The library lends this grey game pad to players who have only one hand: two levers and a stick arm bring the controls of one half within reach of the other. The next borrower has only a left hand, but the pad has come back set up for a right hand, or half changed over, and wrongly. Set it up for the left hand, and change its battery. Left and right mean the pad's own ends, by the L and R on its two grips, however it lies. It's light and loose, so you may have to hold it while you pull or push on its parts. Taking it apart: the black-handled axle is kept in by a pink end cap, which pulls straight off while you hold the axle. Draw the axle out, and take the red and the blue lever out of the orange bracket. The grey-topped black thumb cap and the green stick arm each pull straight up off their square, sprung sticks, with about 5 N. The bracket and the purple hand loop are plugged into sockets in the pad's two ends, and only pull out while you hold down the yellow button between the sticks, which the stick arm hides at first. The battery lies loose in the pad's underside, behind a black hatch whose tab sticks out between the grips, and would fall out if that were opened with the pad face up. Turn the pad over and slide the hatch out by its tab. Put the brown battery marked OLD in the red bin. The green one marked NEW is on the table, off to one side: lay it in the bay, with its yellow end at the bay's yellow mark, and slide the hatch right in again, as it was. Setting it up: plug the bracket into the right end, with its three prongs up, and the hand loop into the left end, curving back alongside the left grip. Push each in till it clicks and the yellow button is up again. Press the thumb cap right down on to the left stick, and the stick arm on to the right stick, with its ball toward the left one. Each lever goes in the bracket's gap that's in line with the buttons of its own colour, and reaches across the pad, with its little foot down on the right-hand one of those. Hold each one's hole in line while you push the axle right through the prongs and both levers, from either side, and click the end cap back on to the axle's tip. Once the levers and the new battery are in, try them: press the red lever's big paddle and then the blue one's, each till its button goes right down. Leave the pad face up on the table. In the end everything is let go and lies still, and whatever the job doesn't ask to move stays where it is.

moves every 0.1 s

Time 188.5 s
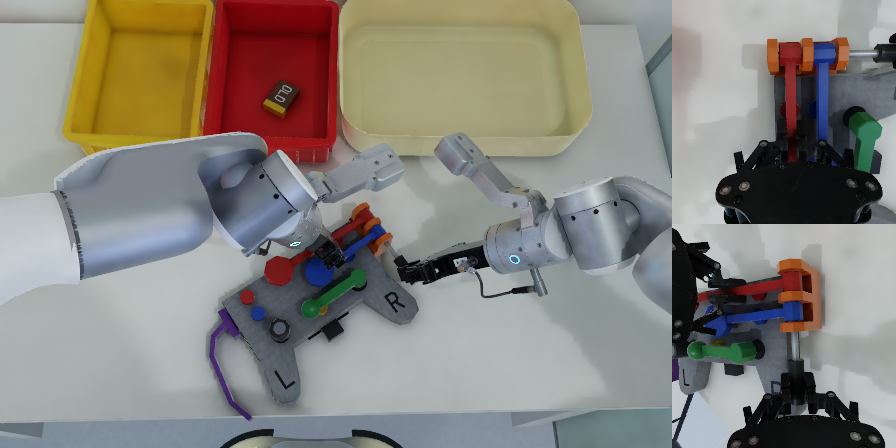C568 R528703318440580506571550550013e613621255 L503702326526594519558500419007e420609281

R494500509 Le505491501
R494499509
R494499509
R495500508
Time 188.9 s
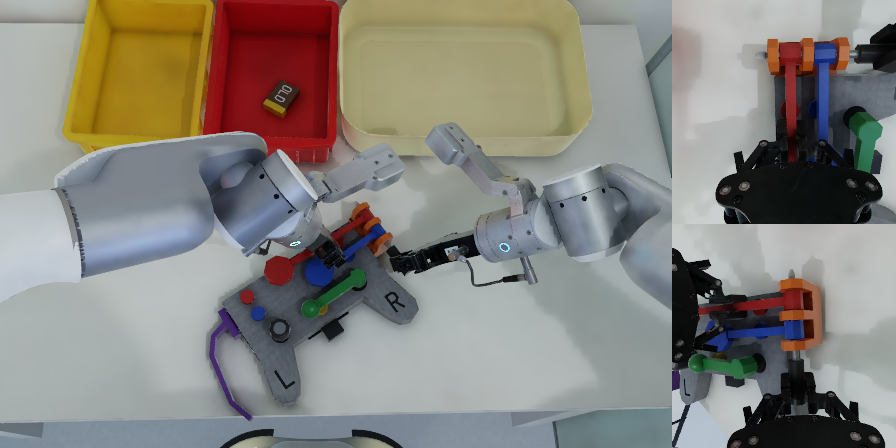C568 R526703321440580506571550550013e611621258 L503702326526595519558501419007e420607281

R495500507
R496500506
R497500504
R499499502
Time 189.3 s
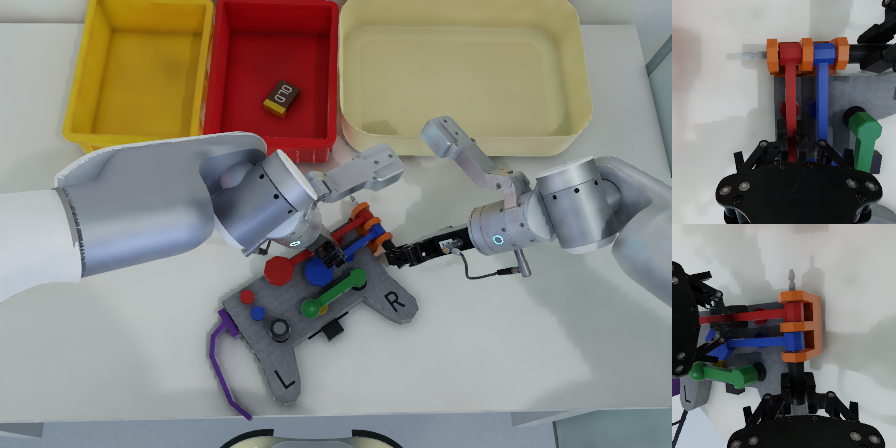C568 R524703323440580506571550550013e609621260 L503702326526595519558501419007e420607281

hold
hold
hold
L500499500499499500514
L500499500499499500511
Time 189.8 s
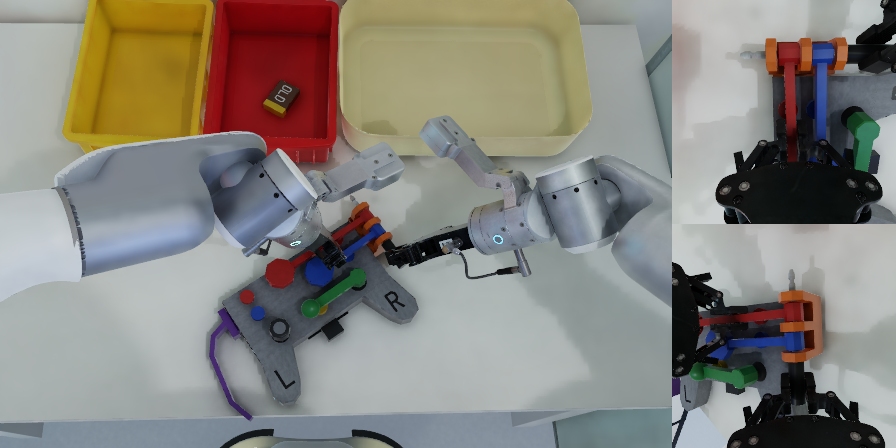C568 R524703323440580506571550550013e609621260 L503702325526595519558500419012e421607281

L500500500500500501508
hold
hold
hold
L492483500500498500500
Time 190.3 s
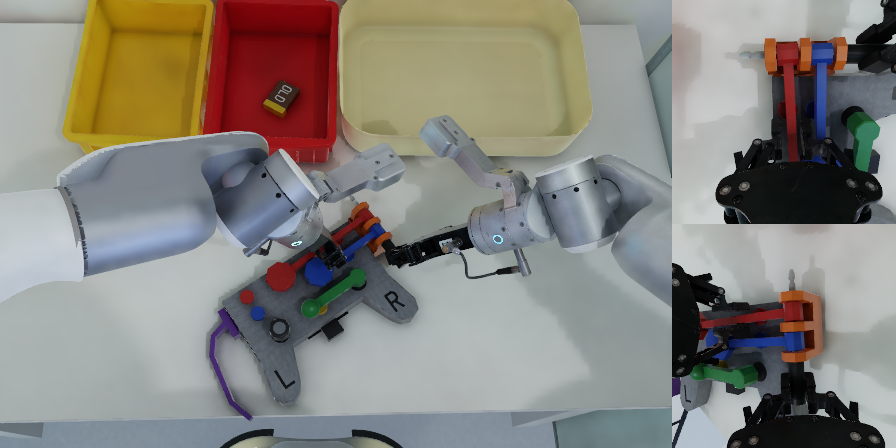C568 R524703323440580506571550550013e609621260 L503701325526595518559500419017e420606281

L484466500500496500500
L463477502500491500500
L445498500499487500500
L434509497498486501507
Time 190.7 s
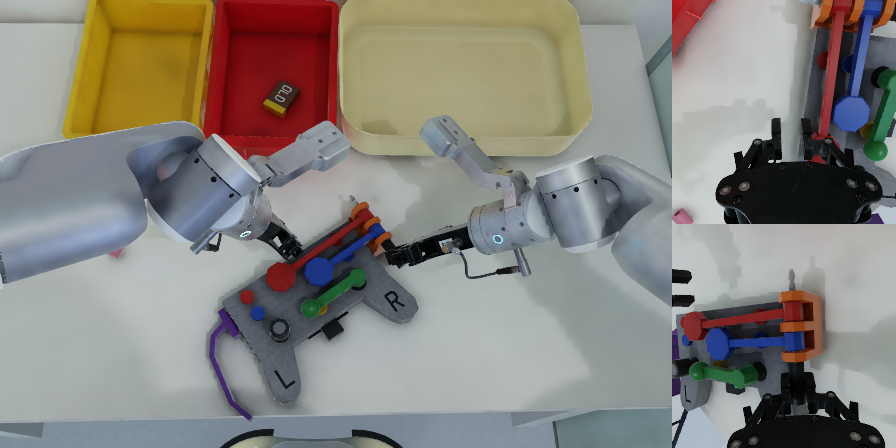C568 R524703323440580506571550550013e609621260 L489694326523595521568499427017e409602276

L435509496498486501507
L436508497498485501508
L436508497498485501505
L436508497498485501506
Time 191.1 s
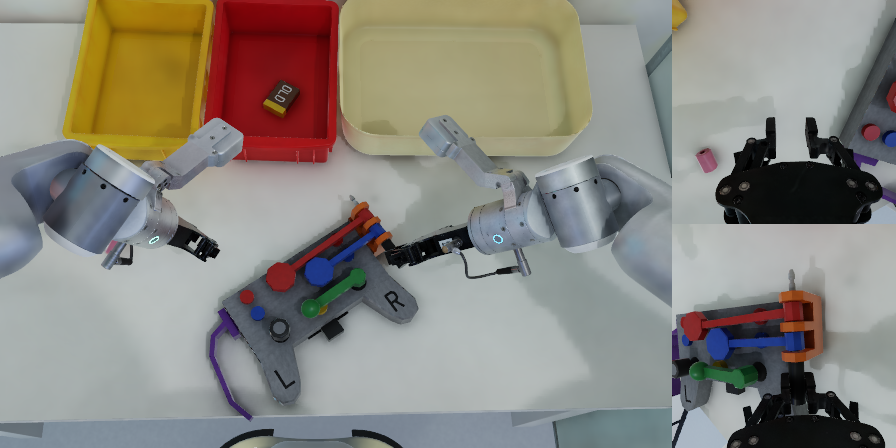C568 R524703323440580506571550550013e609621260 L459698325517596523584499445027e392603263

L435508497498485501500
L442507497499486501505
L449507497499488501500
L462505497499491501500
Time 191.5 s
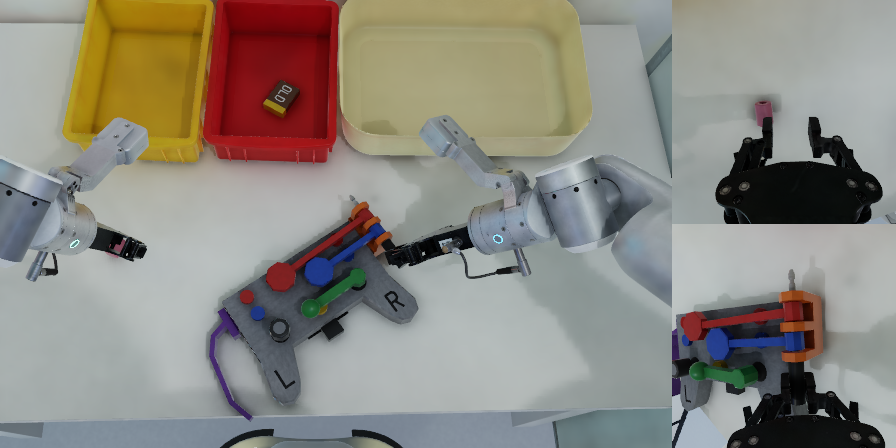C568 R524703323440580506571550550013e609621260 L436700324511596524592499462031e382605252

L472504498499493501500
L486502498499497500500
L495502499
hold
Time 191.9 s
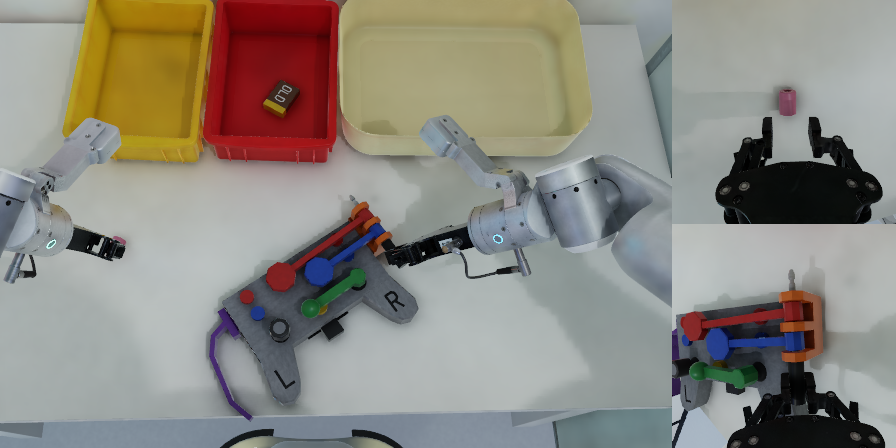C568 R524703323440580506571550550013e609621260 L431701324509597524594499466032e381606250

hold
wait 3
L501511502
L502521505
L501523504
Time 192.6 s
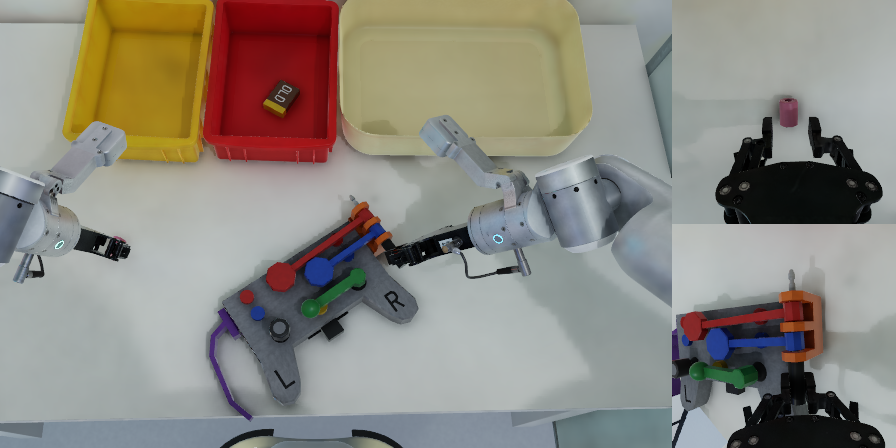C568 R524703323440580506571550550013e609621260 L431706325510597524594499465032e382607252

L501521504
L501515503
L501511501
L500506501
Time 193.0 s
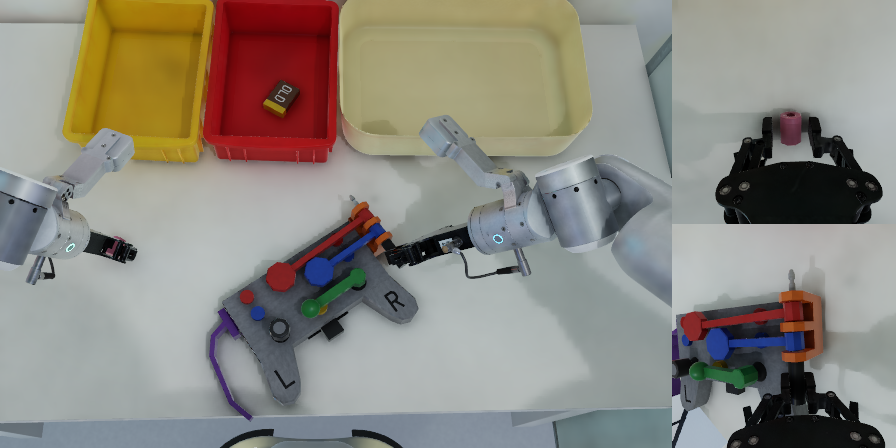C568 R524703323440580506571550550013e609621260 L431712326509597524594499466032e384609255

L500503500
L500501500500499500467
L500500500500499500467
L500500500500500500480
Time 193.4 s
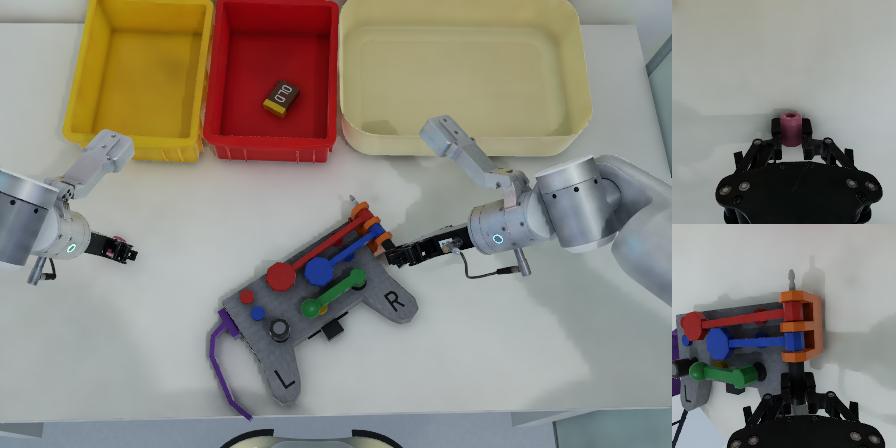C568 R524703323440580506571550550013e609621260 L431712326509597524594499466017e384609255

L500500500500500500483
L500500500500500500483
L500500500500500500483
L500490500
L500480500
L500478502
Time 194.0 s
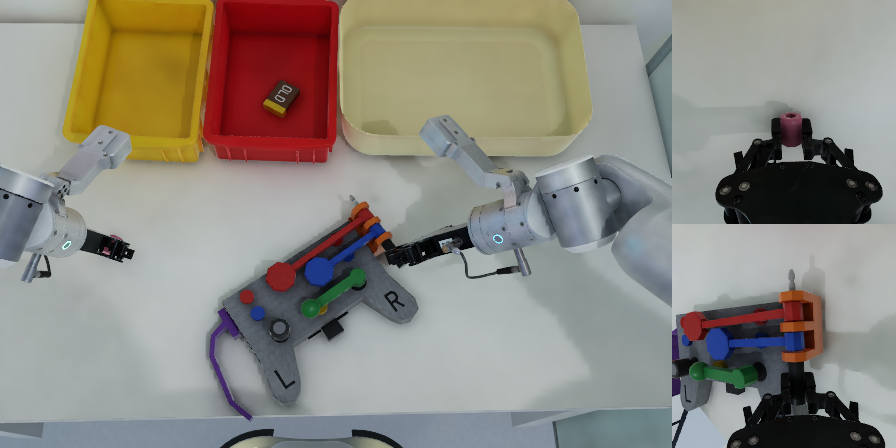C568 R524703323440580506571550550013e609621260 L431708326509597523594499466017e383608254

L501480503
L501485502
L501488502
L500493501
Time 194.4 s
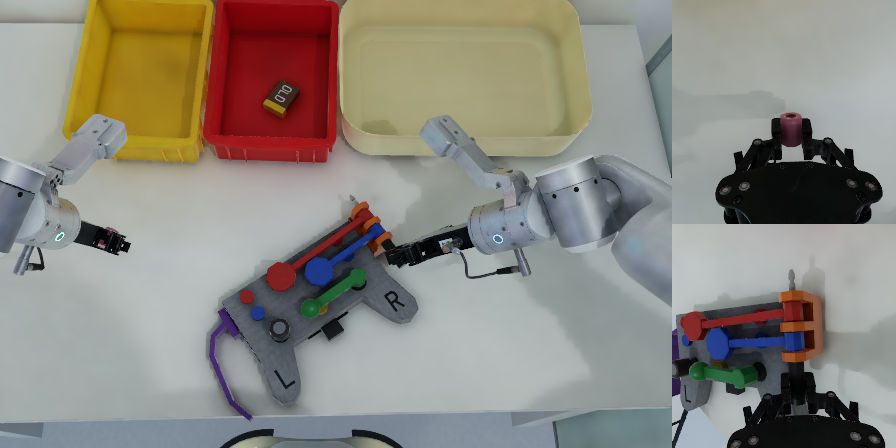C568 R524703323440580506571550550013e609621260 L431703326509597523594499466017e382606252

L500496502
L500498501
L500498501
L500498501
L500498501
hold
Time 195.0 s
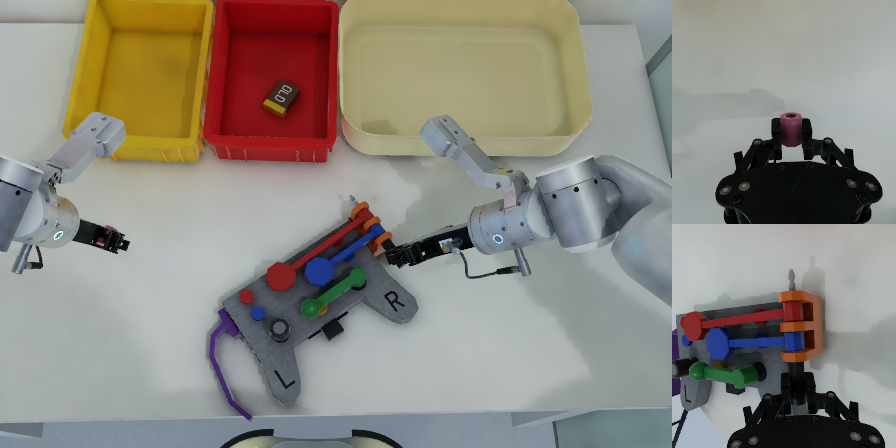C568 R524703323440580506571550550013e609621260 L431702326509597524594499466017e383606253

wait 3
L515500505504512501490
L530500509507524501490
L539501507507528500490
L537502508507527500490
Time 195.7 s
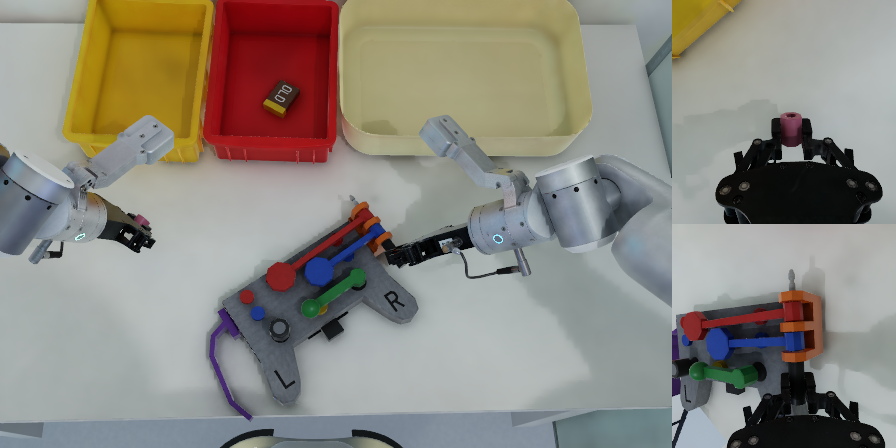C568 R524703323440580506571550550013e609621260 L443701331517594530577506437017e385606256

L537502508507527500490
L535503508507527501490
L534503508507527501490
L534502508508527501490
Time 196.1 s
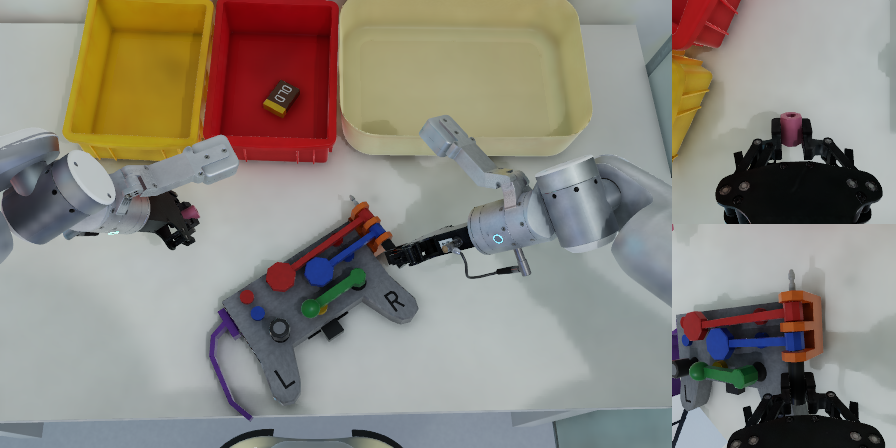C568 R524703323440580506571550550013e609621260 L459702334529590531545515412017e391604263

L533502509508527502490e515504515
L533503509507528502490e516507516
L536502509507527500490
L535502509508527500490
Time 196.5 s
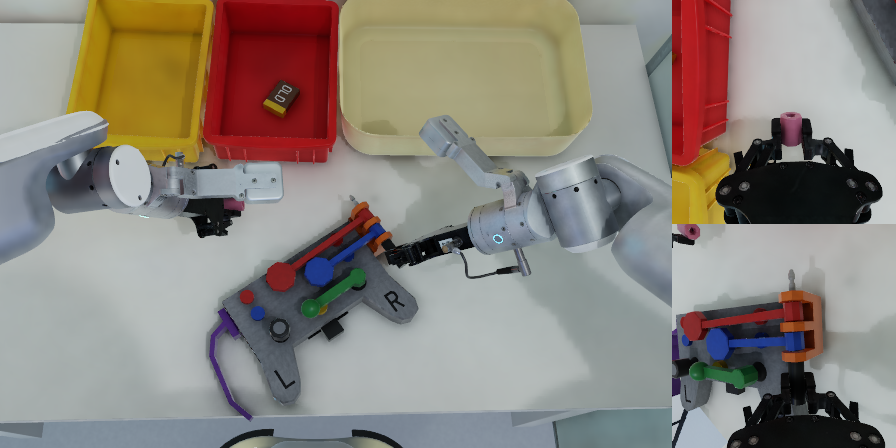C568 R524703323440580506571550550013e609621260 L474701339540587528505528404017e399606270

L534503509508527501490
L533504508507527502490
L534503509507527501490
L534503510508527501490e528513516
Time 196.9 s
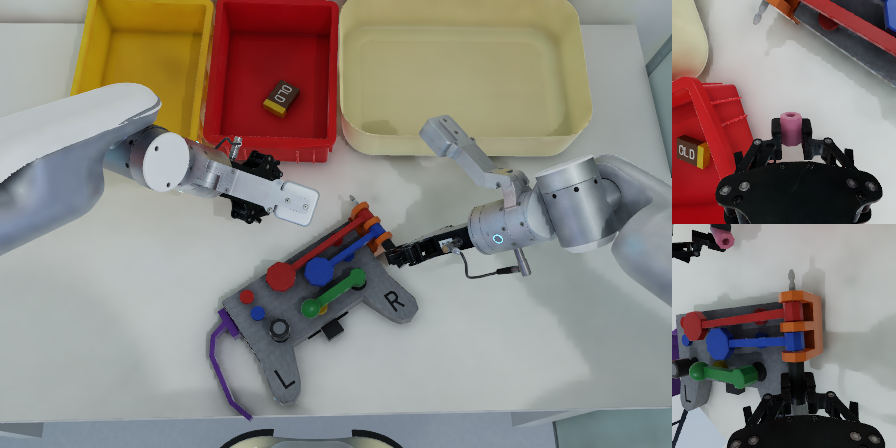C568 R524703323440580506571550550013e609621260 L488702342549585519466539414017e410607277

L533504509508527502490e530515515
L536502509507527500490
L532501509507524500490
L527502509506520501490
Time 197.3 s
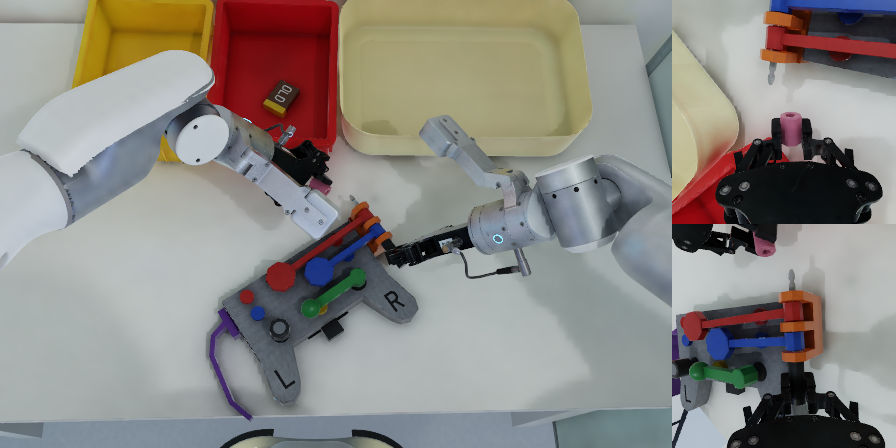C568 R524703323440580506571550550013e609621260 L501702346553584509437547438017e423612282

L520502506504515501490
L515502505503511500490
L507502503502505500490
L502501500
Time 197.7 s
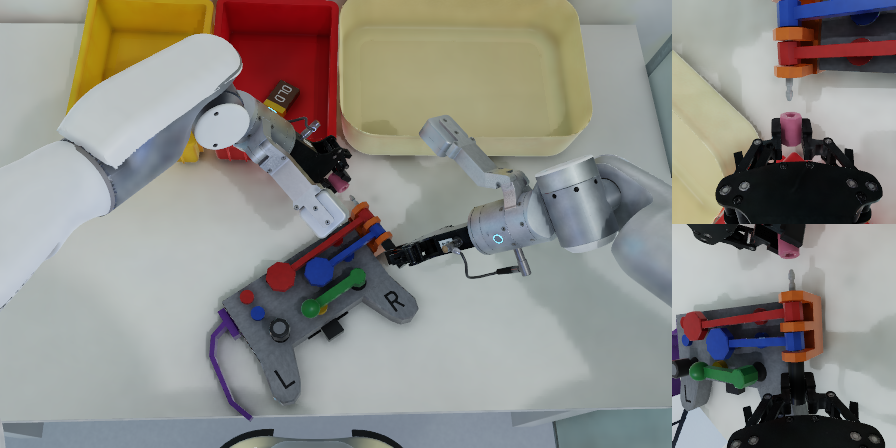C568 R524703323440580506571550550013e609621260 L506702347554584505429549449017e431615284

hold
hold
hold
hold
L503500498502500502490
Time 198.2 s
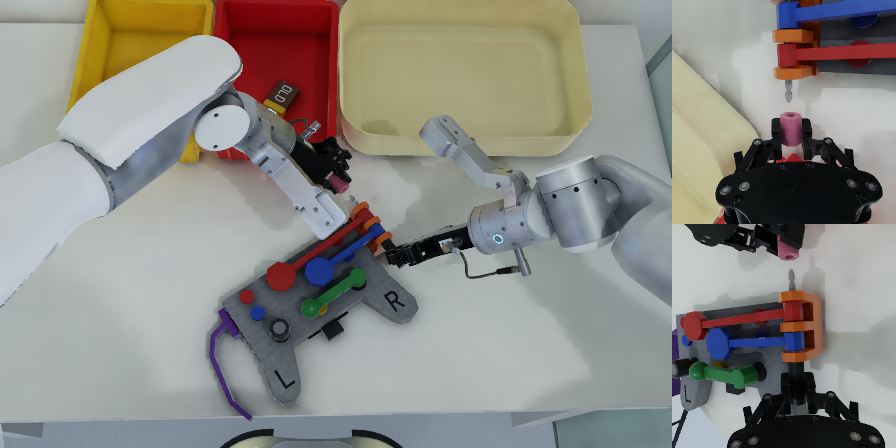C568 R524703323440580506571550550013e609621260 L507702347553584506429549449017e430615284

L506499496503499503490
L506499493
L504500493
L502501494
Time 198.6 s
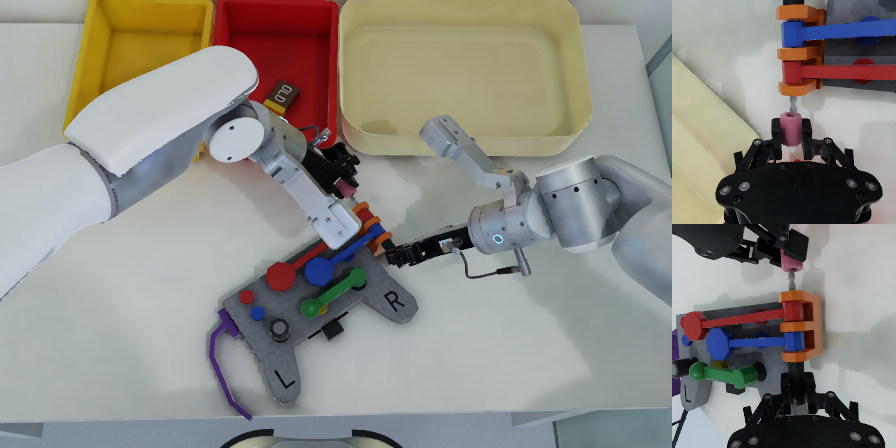C568 R524703323440580506571550550013e609621260 L509702345552585508429548449017e430613284

L502500494
L503500496
L502500497
L502500498
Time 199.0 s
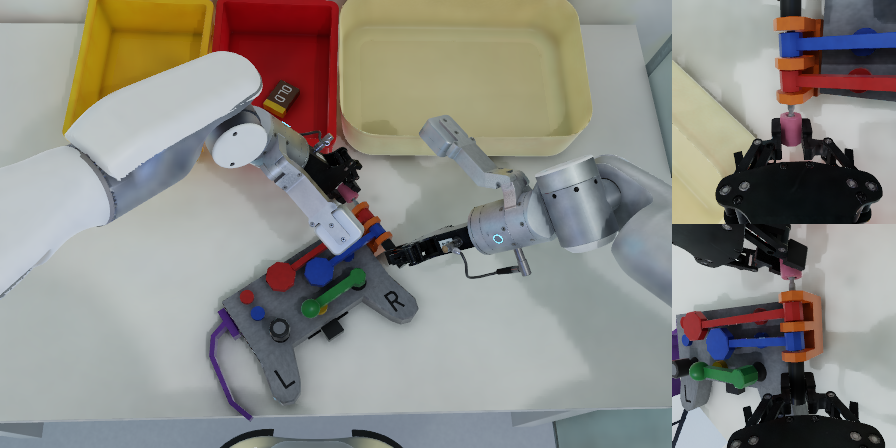C568 R524703323440580506571550550013e609621260 L510702343552585508428548449017e429612284

hold
hold
hold
L502500497
L504500494
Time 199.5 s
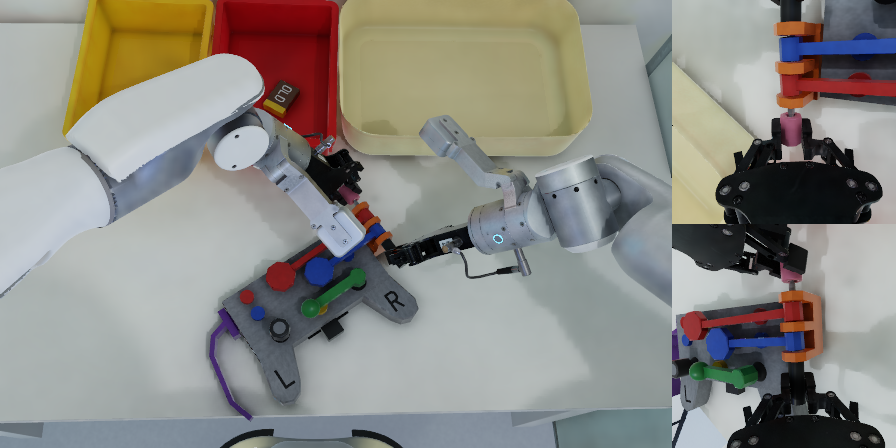C568 R524703323440580506571550550013e609621260 L510702343551585508428548449017e429612284

L505500493
L505500493499501499490
L504500495
L503500496
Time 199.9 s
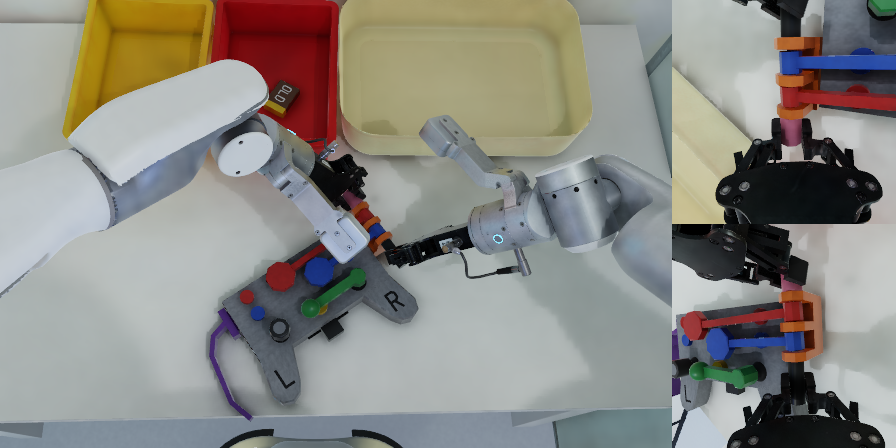C568 R524703323440580506571550550013e609621260 L511702341552585508429548449017e429611284

L502500497
L502500497
L502500497
L502500498
L502500498
L501500498
L501500498
L501500498
L501500498
L501500498
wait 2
